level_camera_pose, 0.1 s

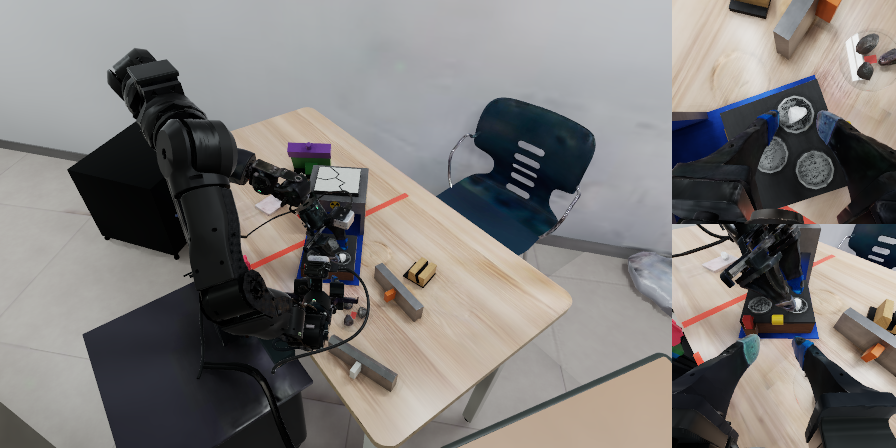R -31 739 616, 9 37 93, 100 0 -10, 35. L 8 766 718, 53 81 -26, -45 0 -89, 41. Camera 825, 0 68 73, 100 0 0
R492685404509537593600500490035 L502692429553581474455500411041

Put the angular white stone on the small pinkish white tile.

R492685404509537593600500490036 L503692430553581474455500411000
